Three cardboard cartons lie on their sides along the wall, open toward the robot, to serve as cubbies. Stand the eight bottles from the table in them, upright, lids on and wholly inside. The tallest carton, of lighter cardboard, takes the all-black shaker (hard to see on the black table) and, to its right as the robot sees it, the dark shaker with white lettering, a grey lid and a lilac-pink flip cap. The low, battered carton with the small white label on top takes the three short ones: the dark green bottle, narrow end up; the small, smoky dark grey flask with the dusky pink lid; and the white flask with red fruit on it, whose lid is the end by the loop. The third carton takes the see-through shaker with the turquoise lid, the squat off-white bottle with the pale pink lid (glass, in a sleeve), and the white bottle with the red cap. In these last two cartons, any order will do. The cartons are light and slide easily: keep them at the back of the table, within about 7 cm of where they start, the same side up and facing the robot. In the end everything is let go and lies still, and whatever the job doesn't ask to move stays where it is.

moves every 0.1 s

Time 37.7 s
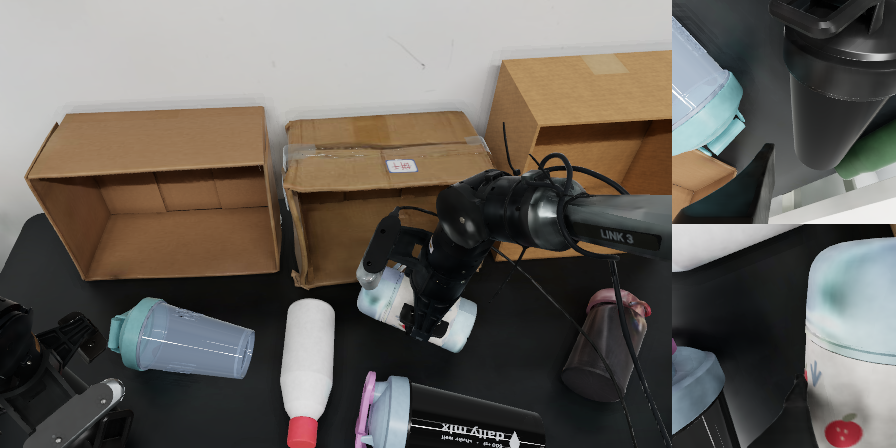C546 R525640342486597517541490591065 L418630312470593523435498424099

R482475512520512520490
R481475513521511520490
R482474514521511521490
R482475514521511521490
R483475515521511521490
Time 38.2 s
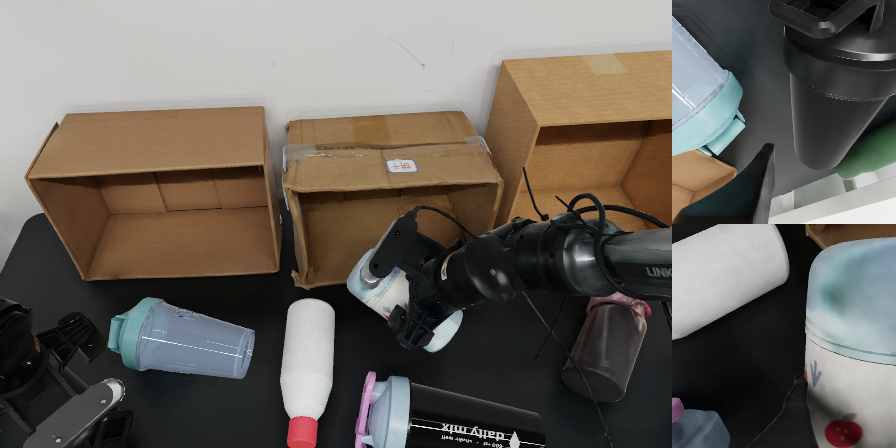C546 R521638343470586541557482580065 L418630312470593523435498424099

R486476514516508516490
R487475514515506516490
R487474514516505516490
R488475513516505516490
R488474514516505517490
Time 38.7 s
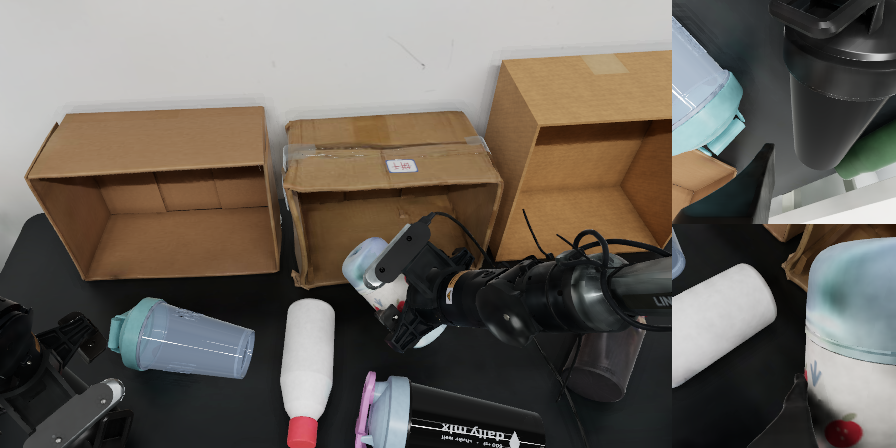C546 R517636346461573556567481572065 L418630312470593523435498424099

R488474515516506518490
R489476514515506517490
R490479511512504512490
R493482509508502508490
R495483508506501505490
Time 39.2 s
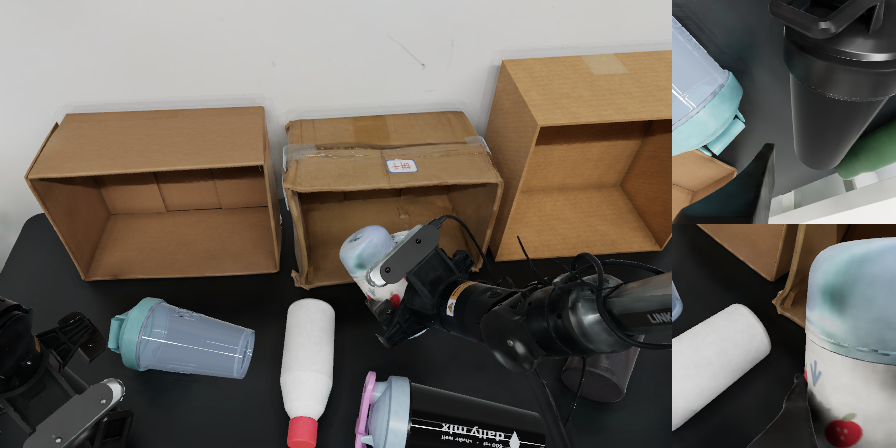C546 R515634348456562565573483566065 L418630312470593523435498424099

R496484508505501504490
R496484507505501504490
R496484507505501504490
R496486507505500503490
R497488505504500502490
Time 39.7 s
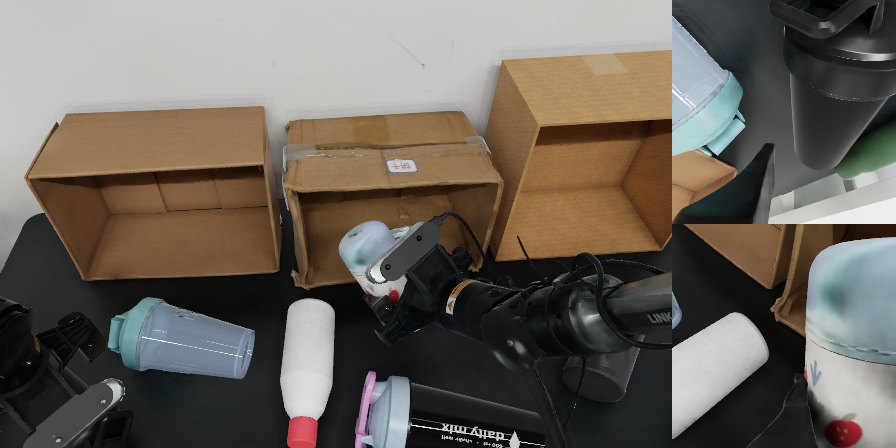C546 R515632349455559566573482566065 L418630312470593523435498424099

R498490504503500502490
R498492503
R499495502
R499497501
hold
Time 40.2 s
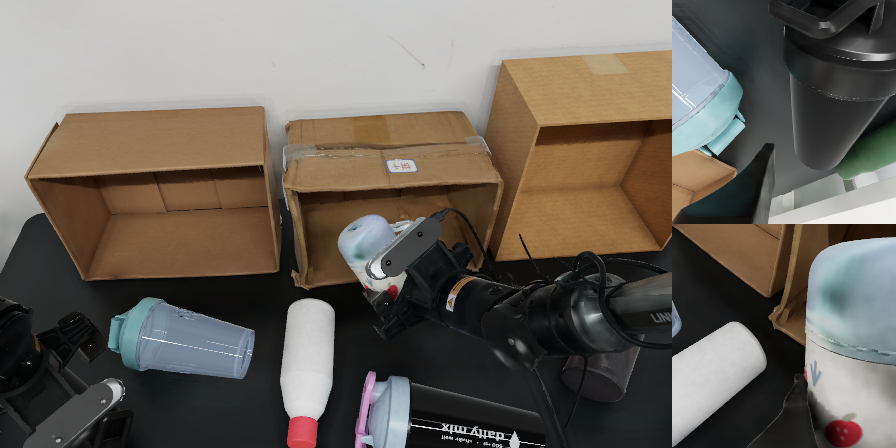C546 R514630349454557568574482565065 L418630312470593523435498424099

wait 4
R497502503502501503490
R494504506504503506490
R490508510507505512490
R489513513509507515490
R489513515510508518490
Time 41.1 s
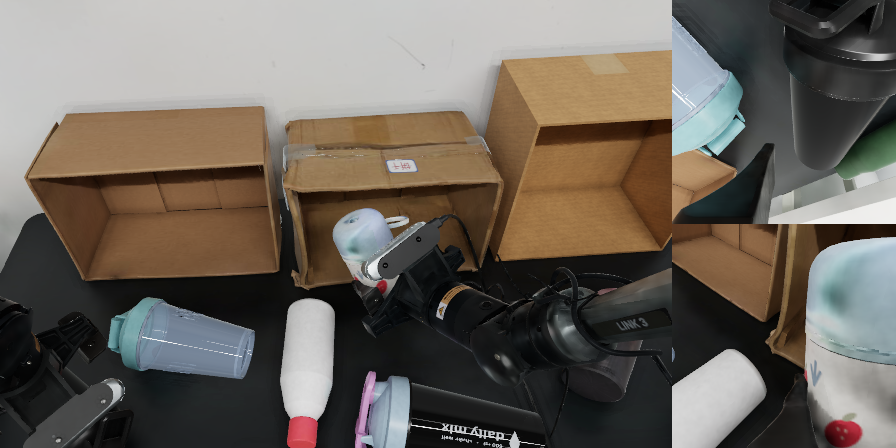C546 R511631353451545575579486560065 L418630312470593523435498424099

R489511516512508519490
R488507521513507519490
R487504525513507519490
R490502533512505515490 L500504499
R494501539511503512490 L500508499
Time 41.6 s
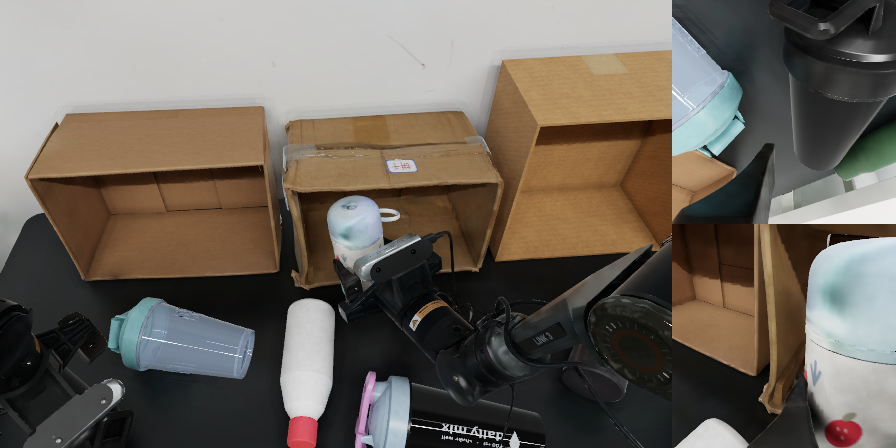C546 R505633364450518585586497551065 L418630312470593522436498423099

R498502534508502508490 L500509499
R501503536507501506490 L500512500
R501504538507501505490 L499515500499501499500
R499504540507500505490 L499517499
R500504540506500503490 L499520500498501498500
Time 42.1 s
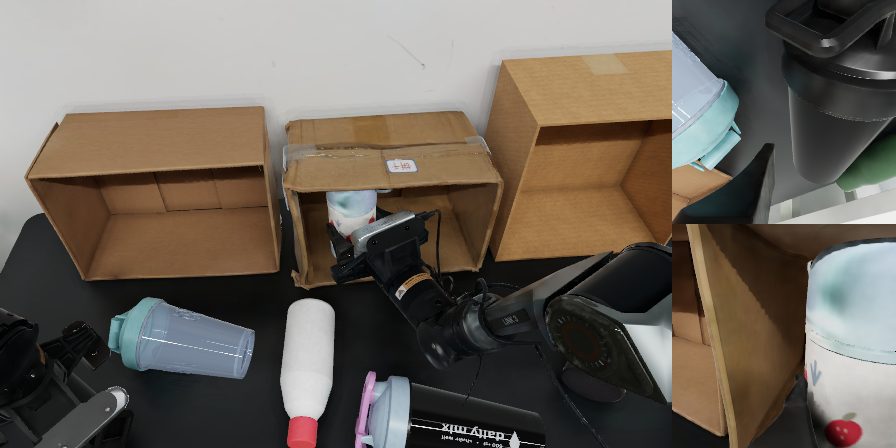C546 R503632380451503587587500549065 L418634311471593522436499423099

R500506538504499502490 L499521500
R500507533502499501490 L499520500498501499500
R501508523 L499515500
R502506519 L499515500498501499500
R502506517500500499490 L499516500
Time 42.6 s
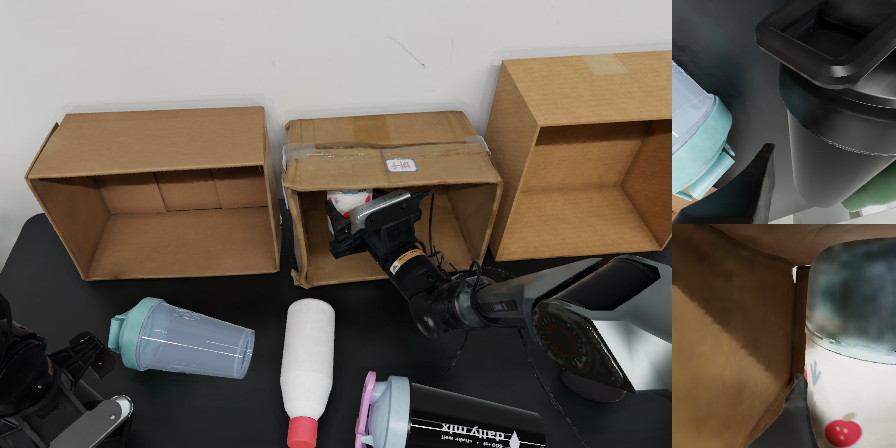C546 R502633390451498587587500549065 L417640311473594521436499423099

R502505516 L500516500498500498500
R502505514 L500514499
R503508510 L500513499
R503510506 L500512499
R503512504 L500512499
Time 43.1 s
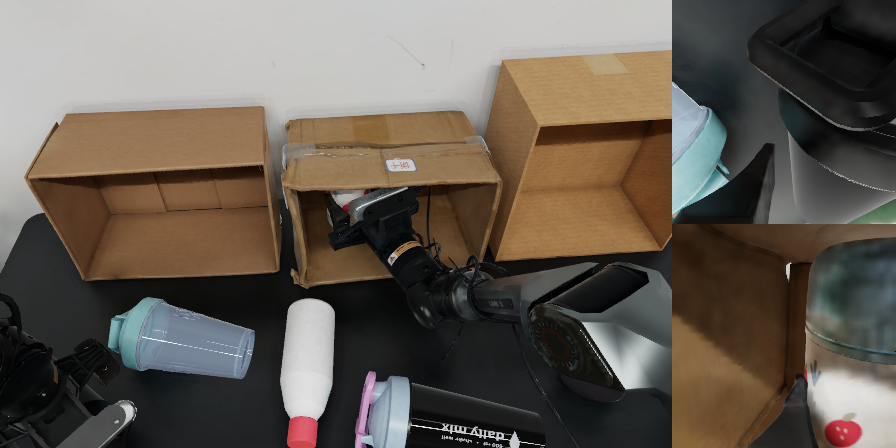C546 R502634395451498587587500549065 L417645312474595520436499423099

R502514503 L500512499499501499500
R502514503 L500512499
R503511503 L501509499
R503508502 L501506498
R503506502 L501504498
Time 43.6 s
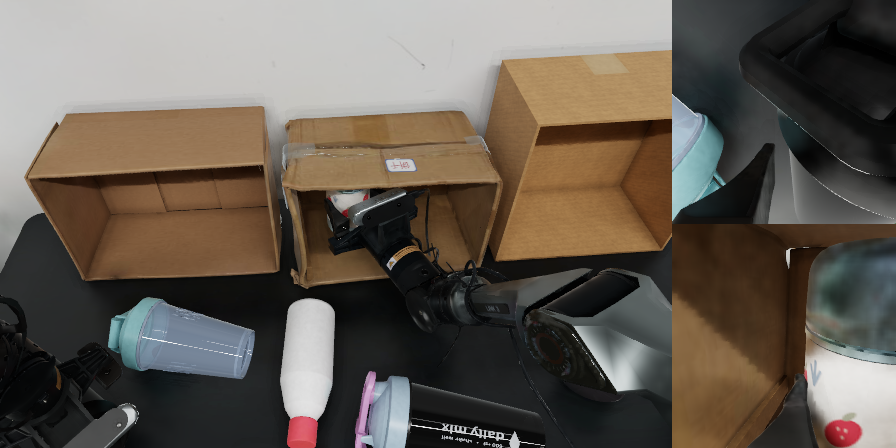C546 R502637395451498587587500549065 L417647312475595520436499423099

R503505502 L501504498
R503505502 L501504498
R503505502 L501504498
R503505501 L501503499
R502503501 L500502499
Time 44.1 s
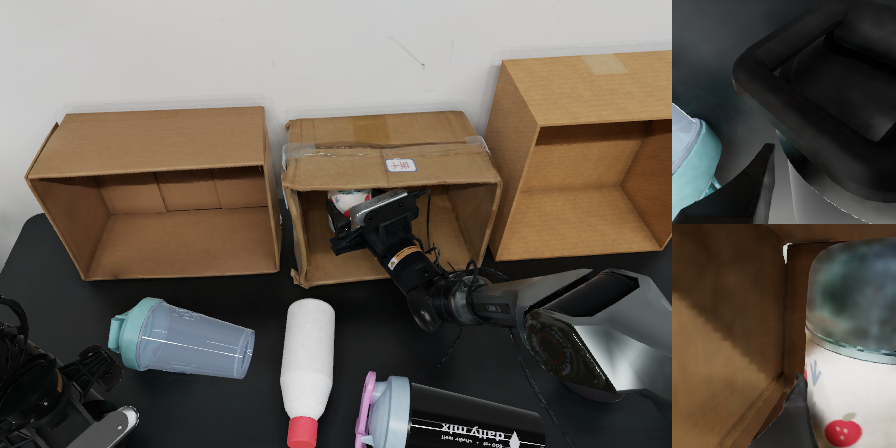C546 R502638396451499587587500549065 L417647311475595520436499423099

hold
hold
hold
hold
R500500499500500500517 L500500500499500500465
R500500500500500500517 L500500500499500500465
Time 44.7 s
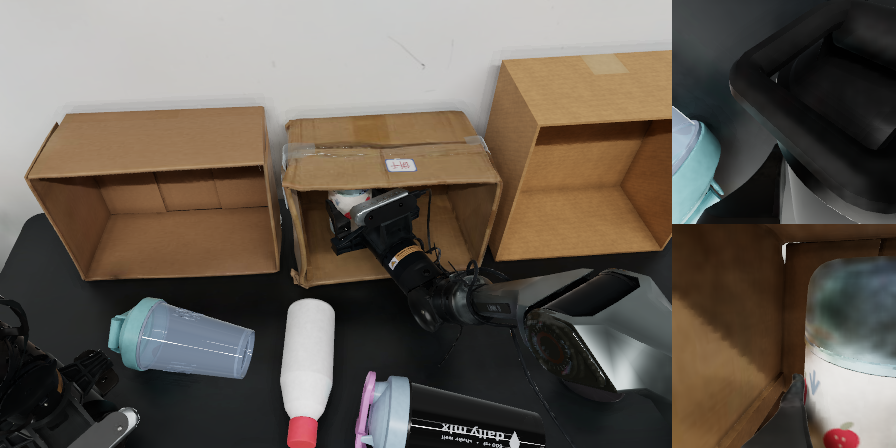C546 R502637396451498587587500549074 L417648311475595519435499424084

R500500500500500500513 L500500500500500500479
R500506499 L500500501500500500483
R501510498 L500500501500500500483
R501510498 L500500500500500500483
R501510498
R504509492
R507509487
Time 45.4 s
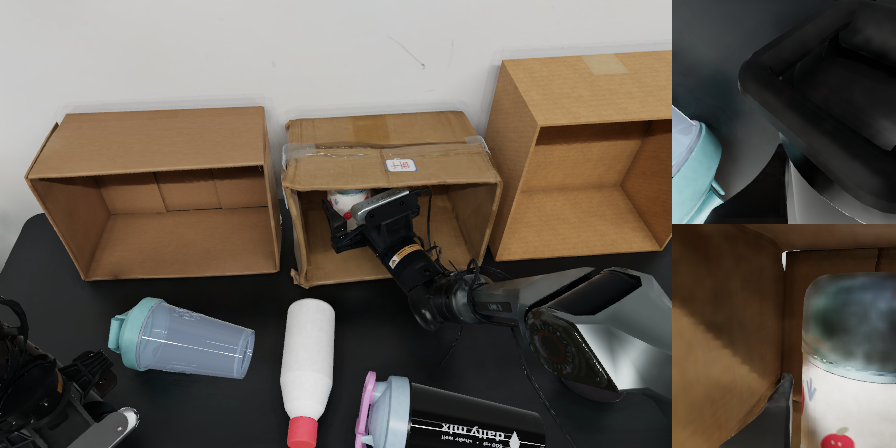C546 R503637395451498587587500549081 L417648311475595520435499424082

R511505480 L500490501
R513498477 L500480500501499501490
R515493473500500500500 L505468498504496500490
R515493471 L509459498507493500490
R513492468498501499500 L519461497509489495490
